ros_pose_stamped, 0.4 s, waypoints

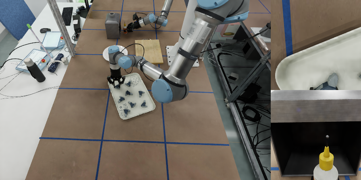R 525 -348 43, 90 -2 -43, -2 -100 1, 37. L 550 372 17, -1 25 -97, -100 0 1, 38. Camera 393 1134 1015, 1 -59 -81, -100 -2 0
right_pose: {position: {x: 0.5255, y: -0.3479, z: 0.0430}, orientation: {x: 0.845, y: -0.009, z: 0.535, w: 0.009}}
right_gripper: {position: 0.0366}
left_pose: {position: {x: 0.5497, y: 0.3720, z: 0.0170}, orientation: {x: -0.700, y: 0.703, z: 0.090, w: 0.086}}
left_gripper: {position: 0.0381}

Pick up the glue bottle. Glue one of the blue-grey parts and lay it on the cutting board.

right_pose: {position: {x: 0.4979, y: -0.3255, z: 0.1107}, orientation: {x: 0.841, y: 0.051, z: 0.538, w: 0.016}}
right_gripper: {position: 0.0004}
left_pose: {position: {x: 0.5495, y: 0.3721, z: 0.0172}, orientation: {x: -0.701, y: 0.702, z: 0.090, w: 0.085}}
left_gripper: {position: 0.0000}
